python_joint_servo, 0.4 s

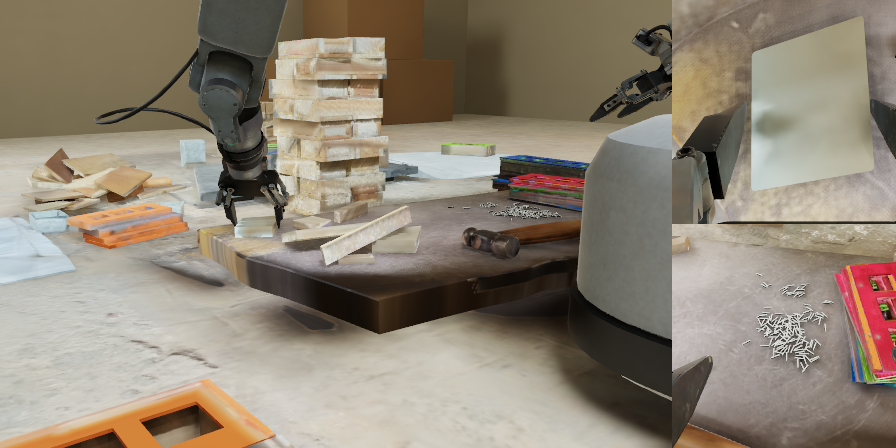R joints -115 72 27 123 11 -15 3, 292 -209 183, 79 12 -60, 16 -99 2, 101. L joints 12 -50 68 -46 -66 5 20, 585 295 15, 46 -35 -82, -61 -79 0, 70. Camera -371 772 260, 81 -54 -23, -55 -83 -1
right.servo_j([-2.003, 1.250, 0.465, 2.143, 0.195, -0.261, 0.059])
right.gripper.move(0.101)
left.servo_j([0.208, -0.867, 1.193, -0.802, -1.160, 0.085, 0.352])
left.gripper.move(0.070)

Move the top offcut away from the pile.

left.servo_j([0.198, -0.841, 1.192, -0.847, -1.158, 0.100, 0.341])
left.gripper.move(0.101)
